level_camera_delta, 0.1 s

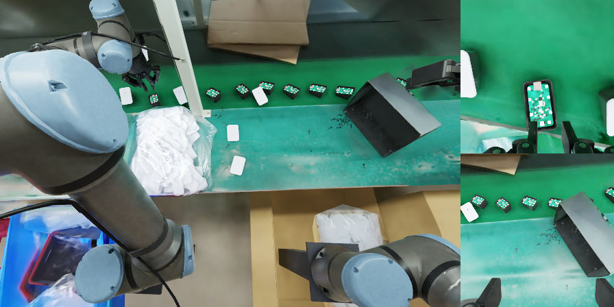R 380 348 279, 3 89 46, 100 0 -5, 87. L -328 675 549, 0 100 1, 97 0 25, 26. Camera 765, -2 93 37, 100 2 0

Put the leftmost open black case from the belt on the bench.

R500500500500500500501 L492526500499487500534
